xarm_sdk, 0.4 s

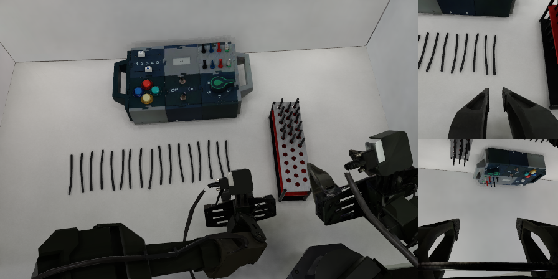R 168 -247 386, 79 22 -57, -23 97 6, 71. L 223 -104 111, 74 4 -68, 4 -100 -2, 15. Camera -31 -39 931, 43 -2 -90, -9 -100 -2
right.set_servo_cartesian([167.7, -247.0, 385.6, 174.0, 55.0, -171.6])
right.set_gripper_position(850)
left.set_servo_cartesian([223.3, -104.0, 111.3, -178.5, -47.5, 1.1])
left.set_gripper_position(176)

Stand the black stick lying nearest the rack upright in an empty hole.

right.set_servo_cartesian([167.6, -247.1, 385.6, 173.9, 55.0, -171.6])
left.set_servo_cartesian([223.8, -115.0, 115.4, -180.3, -47.9, 2.3])
left.set_gripper_position(178)
